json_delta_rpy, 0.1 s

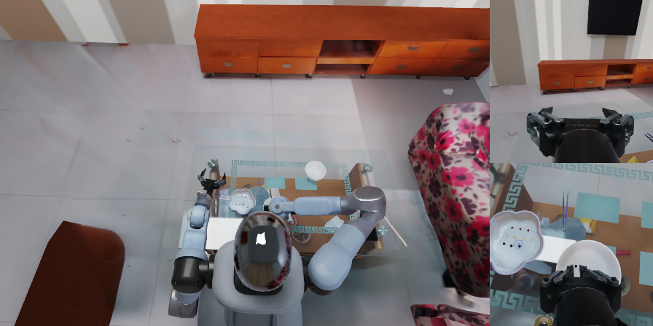R 375 -91 24, 29 6 -95, 18 -98 0, 13. L 537 205 147, 95 -16 -28, -16 -99 0, 103. Camera -97 42 1384, 48 1 -88, 3 -100 1

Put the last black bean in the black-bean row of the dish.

{"right": {"position": {"x": 0.2, "y": -0.4, "z": 0.3}, "grip": 0.01}}
